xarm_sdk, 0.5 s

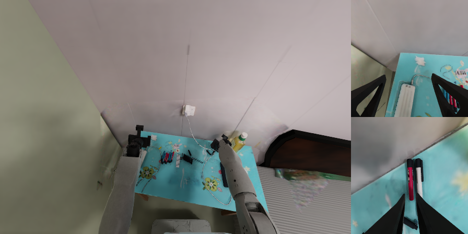R 631 -263 30, 43 1 -90, -57 -77 -28, 20. L 599 286 221, 78 7 -62, -2 -99 -13, 89. Base. Camera 157 61 944, 65 0 -76, 0 -100 1
right.set_servo_cartesian([631.4, -262.5, 30.1, -162.5, -19.2, -42.1])
right.set_gripper_position(191)
left.set_servo_cartesian([599.4, 286.3, 221.0, -168.1, -50.5, -10.2])
left.set_gripper_position(841)
base.move(0.0, 0.0, 0.0)

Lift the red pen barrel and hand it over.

right.set_servo_cartesian([637.6, -258.7, 22.5, -162.2, -19.1, -42.1])
right.set_gripper_position(194)
